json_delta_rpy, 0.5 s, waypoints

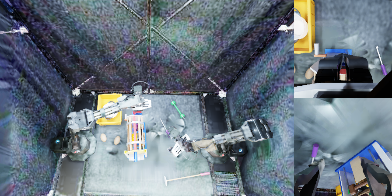R -8 -153 121, 17 46 -87, -72 66 20, 65. L 195 64 232, 22 4 -98, 10 -99 -2, 0. Camera -225 -6 1236, 45 2 -89, 2 -100 -1

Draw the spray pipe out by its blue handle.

{"right": {"position": {"x": 0.0, "y": 0.1, "z": 0.1}}, "left": {"position": {"x": -5.1, "y": 1.0, "z": 61.9}, "rotation": {"roll": -2.2, "pitch": 0.8, "yaw": -1.0}}}
